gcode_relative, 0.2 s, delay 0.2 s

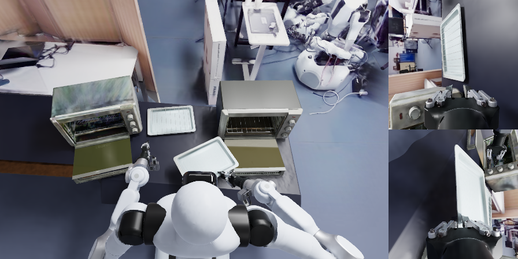R 326 -135 111, 53 63 -56, 52 27 81, 11. L 499 274 122, 87 2 -50, -50 -1 -87, 27. Camera -140 24 1312, 53 -1 -85, 1 -100 2

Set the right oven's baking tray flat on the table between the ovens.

T1 G91 G1 X16.4 Y40.6 Z-10.2 A0.0 B0.4 C-2.6 S0.0
T2 G91 G1 X0.0 Y0.0 Z0.0 A0.0 B0.0 C0.0 S27.2
